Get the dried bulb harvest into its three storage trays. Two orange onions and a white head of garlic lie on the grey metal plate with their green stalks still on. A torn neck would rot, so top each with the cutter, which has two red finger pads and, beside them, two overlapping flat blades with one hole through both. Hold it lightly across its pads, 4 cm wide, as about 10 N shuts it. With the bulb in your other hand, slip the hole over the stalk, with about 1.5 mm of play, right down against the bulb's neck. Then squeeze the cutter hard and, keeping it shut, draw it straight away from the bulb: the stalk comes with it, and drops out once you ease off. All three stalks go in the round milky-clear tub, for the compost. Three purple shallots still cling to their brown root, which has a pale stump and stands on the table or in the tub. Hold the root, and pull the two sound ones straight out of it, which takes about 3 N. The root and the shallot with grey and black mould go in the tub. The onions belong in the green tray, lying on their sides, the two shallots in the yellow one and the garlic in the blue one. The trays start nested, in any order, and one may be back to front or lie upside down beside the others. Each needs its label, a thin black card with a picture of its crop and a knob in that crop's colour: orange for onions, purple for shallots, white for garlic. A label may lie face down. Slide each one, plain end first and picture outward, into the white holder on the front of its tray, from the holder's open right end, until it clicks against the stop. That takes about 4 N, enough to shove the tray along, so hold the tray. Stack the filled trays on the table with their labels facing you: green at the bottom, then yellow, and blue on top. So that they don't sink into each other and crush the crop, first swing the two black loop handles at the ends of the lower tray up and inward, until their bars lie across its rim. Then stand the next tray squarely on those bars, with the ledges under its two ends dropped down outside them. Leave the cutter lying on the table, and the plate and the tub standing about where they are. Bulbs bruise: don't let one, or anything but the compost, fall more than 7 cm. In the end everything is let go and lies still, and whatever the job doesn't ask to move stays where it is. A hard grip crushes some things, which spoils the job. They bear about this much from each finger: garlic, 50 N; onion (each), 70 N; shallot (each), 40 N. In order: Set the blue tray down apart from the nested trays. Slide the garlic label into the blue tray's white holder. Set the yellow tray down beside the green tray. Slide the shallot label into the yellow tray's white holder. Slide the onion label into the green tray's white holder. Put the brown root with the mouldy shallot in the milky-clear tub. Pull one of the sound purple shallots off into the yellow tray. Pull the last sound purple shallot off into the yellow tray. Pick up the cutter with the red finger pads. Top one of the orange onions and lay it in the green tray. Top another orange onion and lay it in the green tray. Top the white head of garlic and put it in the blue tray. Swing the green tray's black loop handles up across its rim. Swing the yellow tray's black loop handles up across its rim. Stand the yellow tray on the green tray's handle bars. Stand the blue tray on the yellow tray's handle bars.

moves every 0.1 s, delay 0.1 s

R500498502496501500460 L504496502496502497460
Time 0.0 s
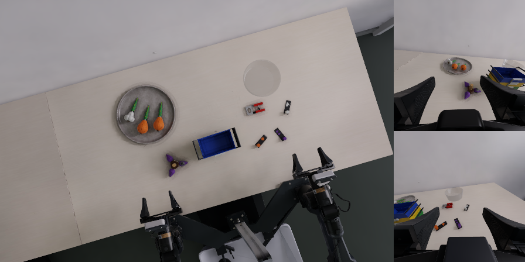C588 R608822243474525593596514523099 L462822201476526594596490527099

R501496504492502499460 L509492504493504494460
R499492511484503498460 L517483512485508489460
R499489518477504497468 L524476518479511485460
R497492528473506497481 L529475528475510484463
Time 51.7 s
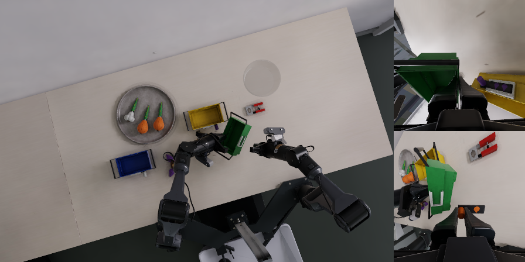C588 R561837248451586514586550490013 L531851259571563530430559541003

R491465523492534523490 L500488508498494493498
R492465525490533523490 L501489506500497495498
R494466528490533524490 L501489505500498496498
R495467531489532524490 L501489504500499496498
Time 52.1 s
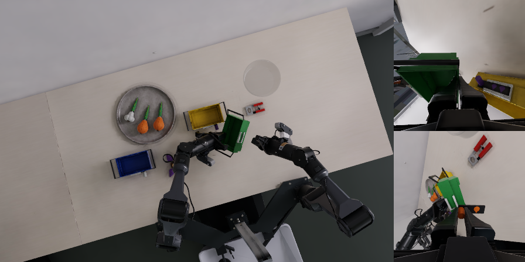C588 R558828254439575524561565454013 L531851260572562533430562536003

R496466534488532524490 L501489504501499496498
R498469536487532524490 L501490504501500497498
R500472537486532524490 L502491503
R500481537486529521490 L503492502
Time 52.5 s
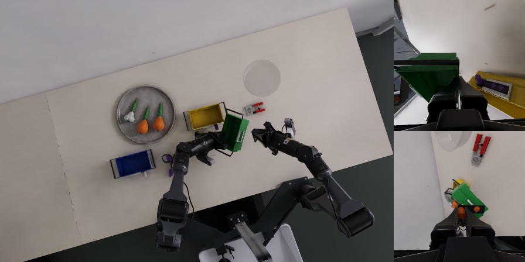C588 R557820264432563537523566429013 L530850260572561533431563535003

R499489537486525519490 L502494501
R492500531490517513490 L501496500
R486508525495510508490 L500498500
R485509518499505504490 L500498500
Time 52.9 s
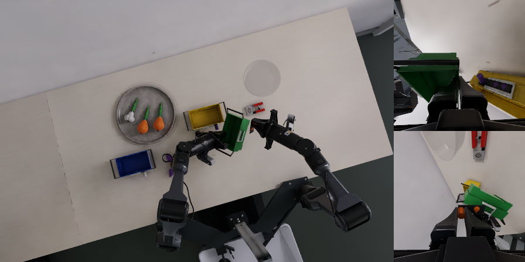C588 R555820274432558544495556417013 L531849260573560533432564535003

R486507513
R491501508
R495498506
R497496504
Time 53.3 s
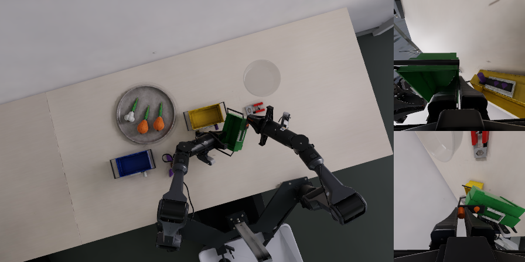C588 R552823276432558545492556417013 L531848261573560533432564536003

R498496504
R498496503
R498496503
R498497503
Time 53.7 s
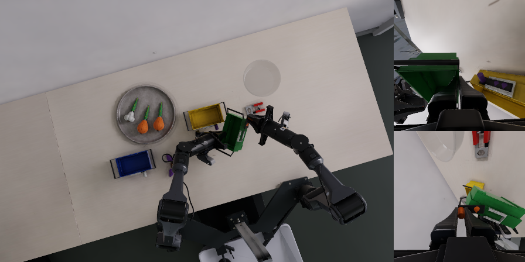C588 R552822276432557546492557418013 L531848261573560533432564536003

R499498502
hold
hold
hold
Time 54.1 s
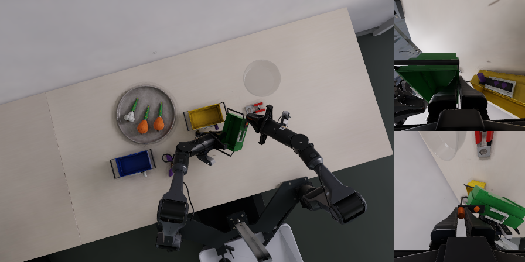C588 R551822277431557546493557418013 L531848261573560533432564536003

R499502499500501500490
R497504498499502500490
R497507498
R498509497498503499490
R499508495
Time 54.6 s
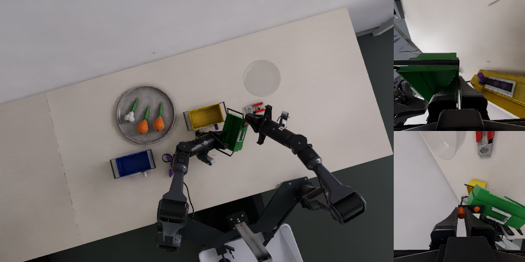C588 R550822277432556548491558419013 L531848261573560533432564536003

R499508493
R499508489
R499507487
R500506487
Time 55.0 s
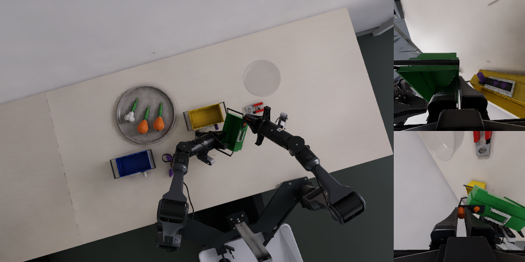C588 R549824276434557548490557418013 L530848261573560533431563536003

R500505488
R500503491
R501502494
R499500495
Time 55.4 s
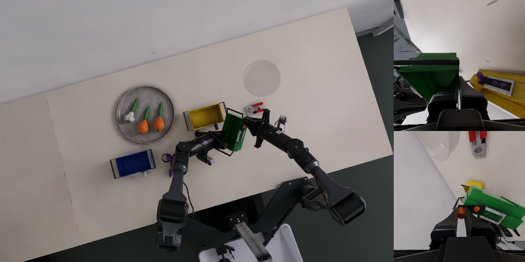C588 R549825274434557549489557419013 L530848261573560533431563536003

R497497496498499501490
R495495496
R494493497497500501490
R495494497
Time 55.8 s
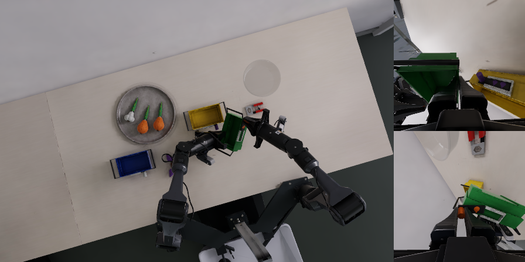C588 R548824274434558548489556418013 L530848261573560534431563536003

R497496498
R498498498
R498498498
R499499498498501502490
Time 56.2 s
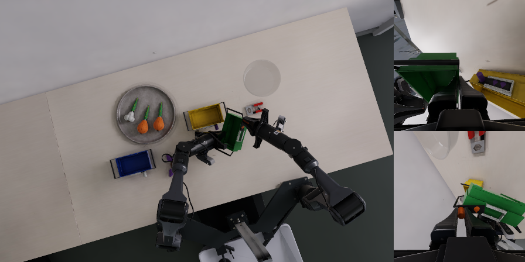C588 R548823274434559547489555417013 L530848261573560534432563536003

R501500498495502503490
R503503499491505505490
R504506498486508507490
R504508497484509508490
